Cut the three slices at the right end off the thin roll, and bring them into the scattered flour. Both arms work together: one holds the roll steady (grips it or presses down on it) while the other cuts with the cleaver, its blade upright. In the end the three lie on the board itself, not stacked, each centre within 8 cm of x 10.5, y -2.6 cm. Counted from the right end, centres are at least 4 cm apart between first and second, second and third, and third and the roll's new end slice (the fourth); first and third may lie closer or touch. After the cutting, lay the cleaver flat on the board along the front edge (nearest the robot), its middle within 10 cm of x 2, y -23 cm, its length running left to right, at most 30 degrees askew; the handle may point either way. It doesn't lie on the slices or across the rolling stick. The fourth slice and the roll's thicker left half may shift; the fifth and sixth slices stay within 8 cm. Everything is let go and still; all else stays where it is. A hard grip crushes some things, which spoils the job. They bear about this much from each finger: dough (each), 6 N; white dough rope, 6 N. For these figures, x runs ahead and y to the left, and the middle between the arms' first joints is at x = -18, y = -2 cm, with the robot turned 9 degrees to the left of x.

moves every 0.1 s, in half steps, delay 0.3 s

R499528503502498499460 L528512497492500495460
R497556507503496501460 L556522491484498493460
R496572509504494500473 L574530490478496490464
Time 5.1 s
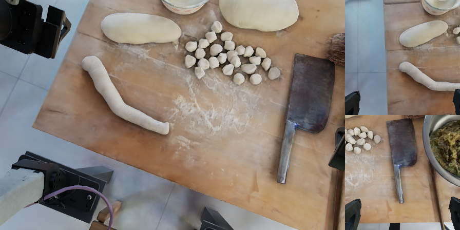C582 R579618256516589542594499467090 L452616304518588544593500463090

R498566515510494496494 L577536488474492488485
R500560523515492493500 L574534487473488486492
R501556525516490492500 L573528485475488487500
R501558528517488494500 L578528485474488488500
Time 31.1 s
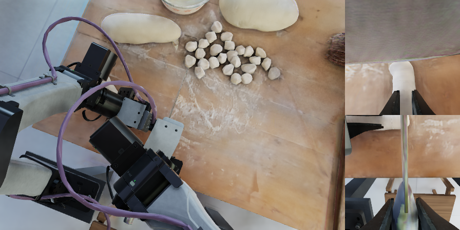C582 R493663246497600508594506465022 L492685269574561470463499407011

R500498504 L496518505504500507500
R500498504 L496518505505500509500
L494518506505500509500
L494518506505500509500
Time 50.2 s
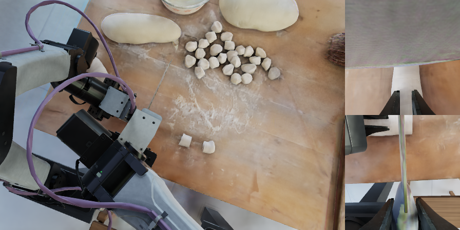C582 R480663252493599514590512457022 L482686275568564465456499410011

R498540504499502494490 L498506504
R499544503499502494490 L498506501
R503546501497500492490 L498506501
R507546496496500490490 L498506501
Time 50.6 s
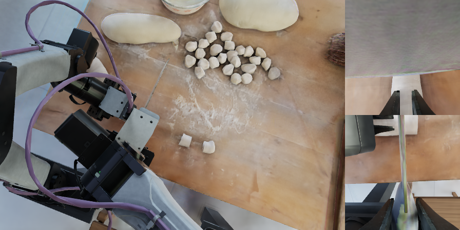C582 R479664253491598515589514457022 L482686275568564465456499410011

R510542494495500489490 L498506501
R512540493495500489490 L498506501
R512538493495500489490 L499506503
R513538494495500489490 L498506504
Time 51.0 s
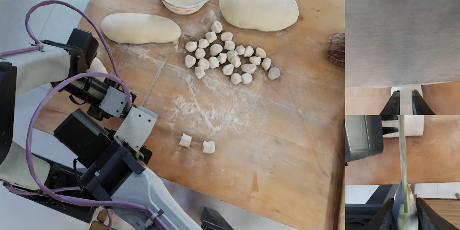C582 R478665254490598516589516457022 L482686275568564465456499410011

R513534494495500489490 L497506502
R508520497497500492490 L497506502
R504506500 L498506501
L498506501
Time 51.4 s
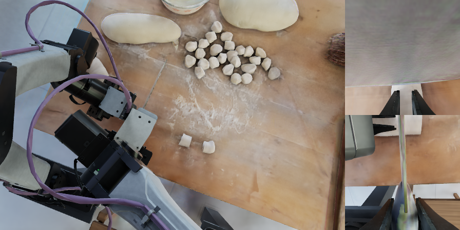C582 R479668253493599514589513457022 L482686275568564465456499410011

L498506501
L498506501
L498506501
L497506502
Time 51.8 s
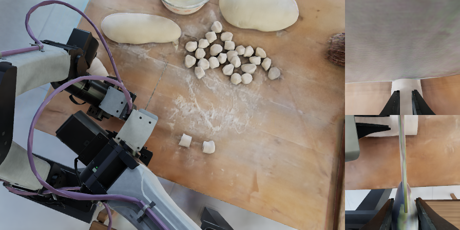C582 R479670253495599514590511457022 L482686275568564465456499410011

R500506500 L497506502
R500512500 L497506502
R500518500 L498506501
R498522501 L498506501
R498520501 L498506501
R498520501 L498506501
R505514497 L497506502
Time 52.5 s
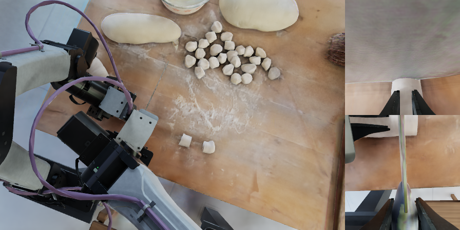C582 R479671253495599514590511457022 L482686275568564466456499410011

R512508493 L497506502
R520504490 L497506502
R527498486 L498506501
R534492483 L498506501
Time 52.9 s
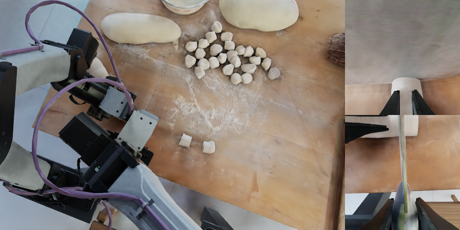C582 R479673253495599515590511457022 L482686275568564466456499410011

R541488479 L498506501
R548488475 L497506502
R557490470495502496490 L497506502
R564492467491504494490 L497506502
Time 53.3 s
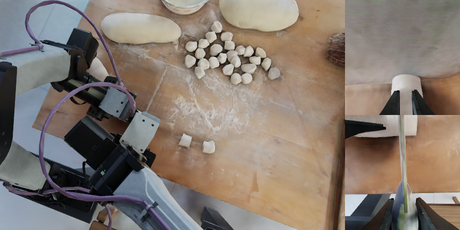C582 R480674253493598516590514458022 L482686275568564466456499410011

R571494466489506490490 L498508501
R558480471486506481490 L498488501
R546466476481506469490 L498470501
R553444479479498466490 L490450506
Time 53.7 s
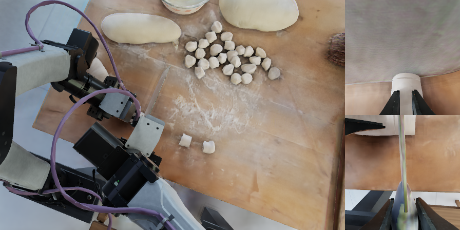C582 R482672251487597519590520461022 L482686275569564466456499410011

R563432480480492463490 L482432509
R579438479484478467490 L474416516499492503500
R580442486488466477490 L470404521497482499500
R577456492493454485490 L475398520494468499500
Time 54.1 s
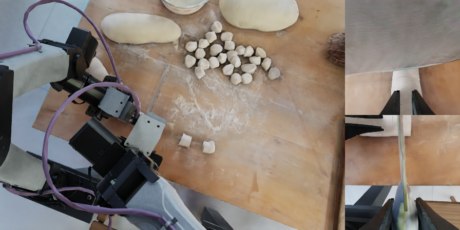C582 R485665251495599515591510461022 L480684275566567466455499411011

R573458497499446494490 L479398520493460500500
R570464499502442499490 L485398521491450501500
R571476496499438498490 L487400525488444500500
R568484496497438499490 L486400527488440500500
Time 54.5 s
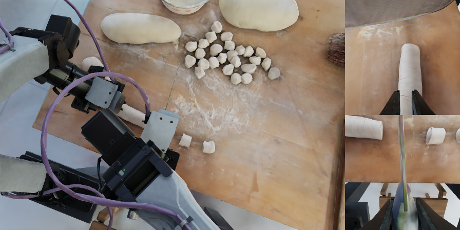C582 R496660250503599510597500475022 L474675280566571475465499406011

R562484497496436500490 L487402529488440500500
R556484496498434504490 L495422519489456497500
R552482493497432507490 L504442510491472494500
R546484483497432507490 L508460502492484491500
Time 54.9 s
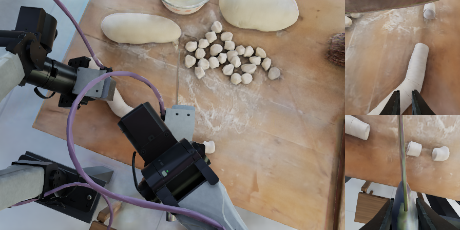C582 R509658251503599510600497500022 L470664284566575491490497401011

R541486475496432509490 L510464501495490489500
R535488462496432509490 L511462503500492488500
R531490455496434509490 L511462503502494487500
R531488451496434509490 L512464504503496489500
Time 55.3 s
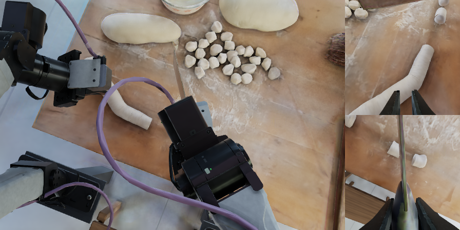C582 R518656251502599511597496523022 L469662285565576495500493400011

R528490450495434510490 L513470502503498489500
R512492462496450512490 L510482501501500490500
R508494464496454512490 L508492497500500493500
R505494466496456512490 L504498500
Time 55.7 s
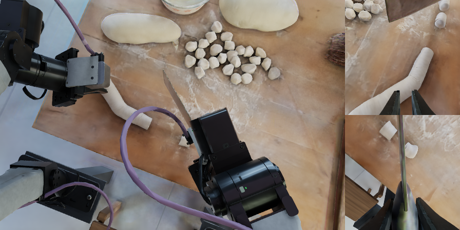C582 R527656246500600510587495549022 L469659285566575497503493400011

R505494466497458514490
R499494472497468514490
R494494475495472515490
R491496477495474515490
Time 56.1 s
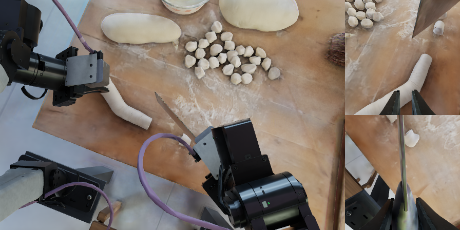C582 R532655241499600509574495567022 L471657285569572497503493400011

R492496476495476515490
R492494476495476515490
R491494475496476517490
R491494475496478517490
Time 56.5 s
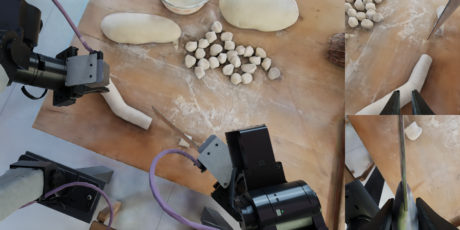C582 R535655239499600508567495574022 L471657285569572497503493400011

R488496477496482517490 L499504498
R482496483496486517490 L498504497
R477498486496490517490 L498502497
R477498489496492517490
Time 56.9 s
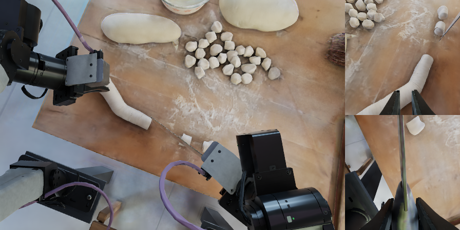C582 R537655237498600508561495579022 L471657286569572497503493400011

R477496489496494517490
R476496491496496517490
R479496492498498515490
R482496494498498513490
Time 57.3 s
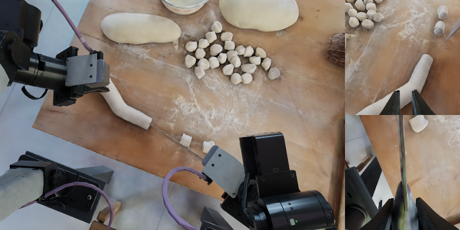C582 R538655236498600507558496582022 L471657286569572497503493400011

R486496497499500510490
R492498498499500506490
R494500499
hold
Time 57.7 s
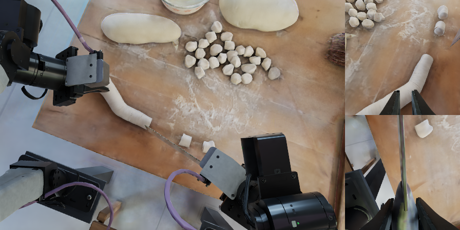C582 R536654236493600506557499582022 L470657286569572497503493400011

hold
hold
R489500516500516500490
R477502531500532500490
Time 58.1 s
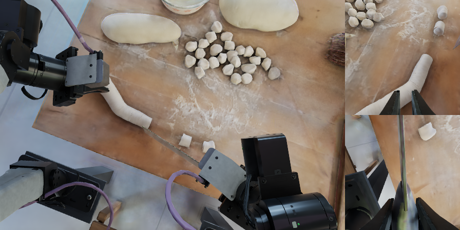C582 R535654235491599506556500583022 L470657285569572497503493400011

R466502544501546502490
R460498557503554501490
R460492569507560500490
R460490572510564501490
R463492573511564498490 L506524491501516497500
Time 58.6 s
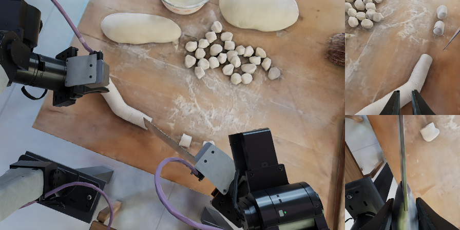C582 R531656236491600502566504575022 L470657285569572497503493400011

R466494570511564498490 L516546483503532493500
R462494564510564496490 L520568476502544492500
R459494556511564498490 L525576473504552488500
R451492539511564498490 L529572475508554483500
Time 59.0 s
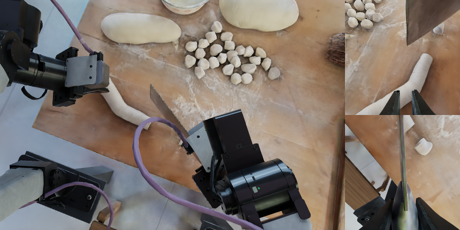C582 R523656244491600504585506552022 L470659285569572494498494400011

R449492527511566498490 L532568476512554481500
R446492519510566496490 L536562478510548482500
R446494519511568495490 L537558477508540483500
R447494521511568495490 L543550478508526486500
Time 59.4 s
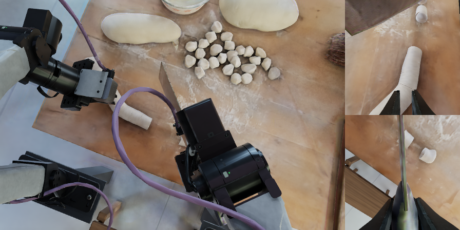C582 R515656247492600505596506528022 L473671280567570476473493404011

R447494521514568496490 L546546479504514488500
R445492522514568496490 L541536486503506489500
R445492522514568496490 L533528496499500491500
R445494522514568496490 L523526502496496493500
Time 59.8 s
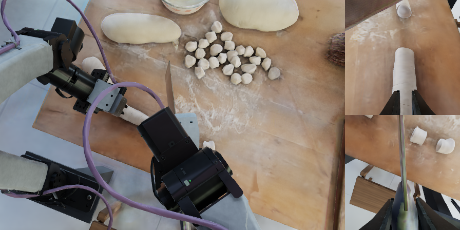C582 R507657245494600504600505505022 L477679276565568467457497410011

R448496523515566493490 L516524499494496494500
R450506529515554493490 L512526497492496495500
R454512536515542493490 L510524494492496495500
R472512538516528492490 L510518494493498497500
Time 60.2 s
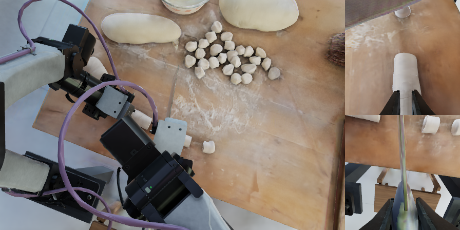C582 R495657244496600505596505473022 L480684276565568467454501411011

R479512541516518492490 L506520494492498498500
R480508543519512493490 L502520496493498500500
R477508542517508494490 L502522496493498500500
R480506540516504492490 L500522496494500501500
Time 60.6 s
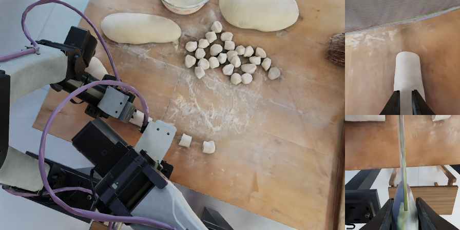C582 R489660244498600504592504460022 L481685276567567468455502411011

R484504538516504492490 L500520496
R485502537516502492490 L500520496
R486500534516502492490 L500520496
R488502533516502492490 L498520497
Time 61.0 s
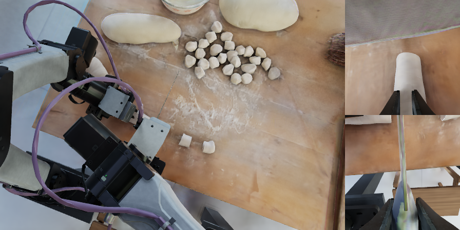C582 R485662247498600505590504457022 L481686276568566467455501411011

R488502533516502492490 L498520497
R492500533516502492490 L498518497
R496498531516502492490 L495518496
R499496529516502492490 L495518496
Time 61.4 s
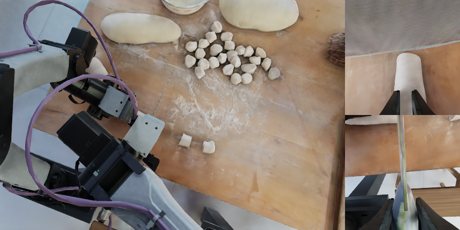C582 R483663248498600505590504457022 L482686276569565467456501410011

R501496528516502492490 L495518496
R502496527515502491490 L495518496
R503496528515502491490 L495516496
R504496526514502492490 L495516496
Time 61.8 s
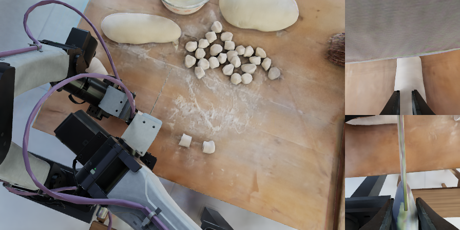C582 R482664248497600505590505457022 L482686276569564467456500410011

R507496519512502493490 L495516496
R507498512509502495490 L495516496
R504500507505500497490 L495516496
R502500503 L495516496
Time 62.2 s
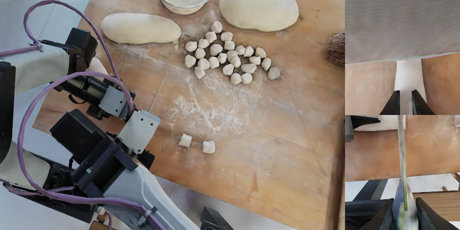C582 R481663251499600509590505457022 L482686276569564467456500410011

L495516496499502506500
L495516496499502506500
L495516496499502506500
L495516496501502506500
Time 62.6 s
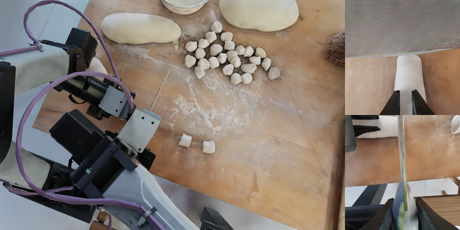C582 R482663252501599512590504456022 L482686276569564467456500410011

R496504500 L495516496501502506500
R490508504 L495516496501502506500
R487512506 L495516496501502506500
R485514507 L495516496500502507500
R484512508 L495516496500502507500
R485510507 L495516496501502506500
R487510506 L495516496500502507500
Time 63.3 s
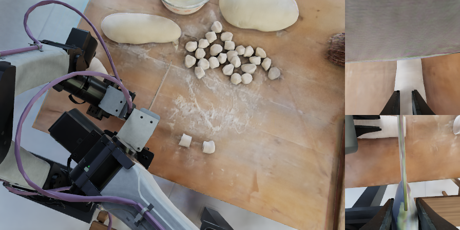C582 R481665252502599511590503457022 L482686276569564467457500410011

R490512504 L495516496500502507500
R492514503 L495516496500502507500
R494518501 L495516496501502506500
R497518499 L495516496501502506500
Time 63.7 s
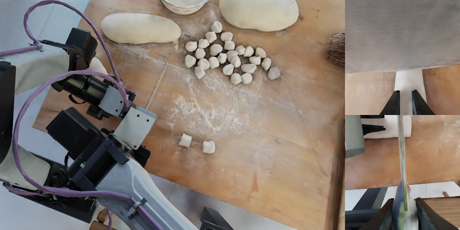C582 R480667253502599512590504457022 L482686276569564467457500410011

R501516497 L496514498
R504514495 L496514498
R506512494 L496514498
R507512493 L495514496
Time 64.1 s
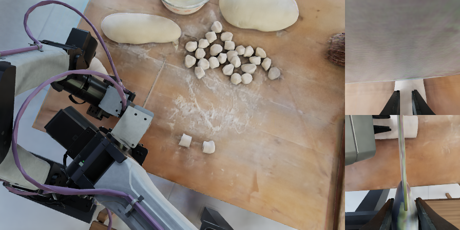C582 R478668254500599513590505457022 L482686276569564467457500410011

R507512493 L495514496
R506510494 L495514496
R502504496 L495514496
L495514496
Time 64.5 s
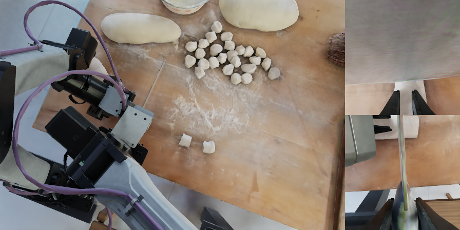C582 R478668254500599513590505457022 L482686276569564467457500410011

L495514496
L495514496
L495514496
L495514496
L495514496
R499508498 L495514496
R497514499 L495514496
R497512499 L495514496
R497514499 L495514496
R498516501 L495514496
